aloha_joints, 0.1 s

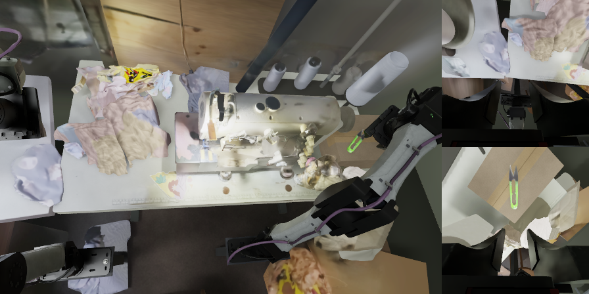R joints -49 106 114 -63 2 -1, 283 -610 252, 35 -46 -82, -76 -65 4, 41. L joints 7 83 103 -82 0 2, 277 312 293, 46 6 -88, 9 -100 -2, 52. Camera 3 -3 852, 38 -19 -90, -8 -98 17
[0.128, 1.444, 1.796, -1.433, -0.003, 0.042, 0.60, -0.860, 1.853, 1.998, -1.102, 0.033, -0.011, 0.47]

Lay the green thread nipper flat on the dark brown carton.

[0.128, 1.444, 1.796, -1.433, -0.003, 0.042, 0.60, -0.870, 1.847, 1.999, -1.094, 0.002, -0.001, 0.48]
